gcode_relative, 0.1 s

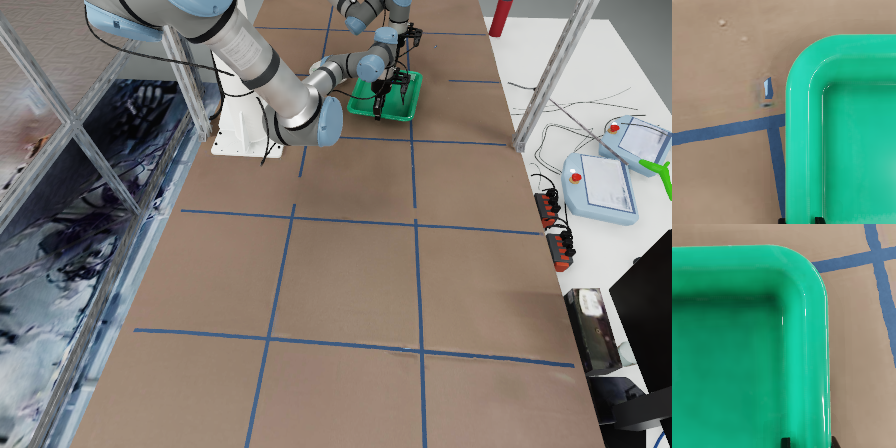R 472 88 44, -1 -1 -100, -17 -98 1, 26. L 526 390 48, 1 0 -100, -17 -99 0, 22. Camera 435 -1116 982, -7 58 -81, 100 9 -2

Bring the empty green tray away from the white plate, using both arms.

T1 G91 G1 X-1.5 Y-5.4 Z0.0 A0.0 B0.0 C0.1 S0.0
T2 G91 G1 X-2.7 Y-5.2 Z0.0 A0.0 B0.0 C0.2 S0.4
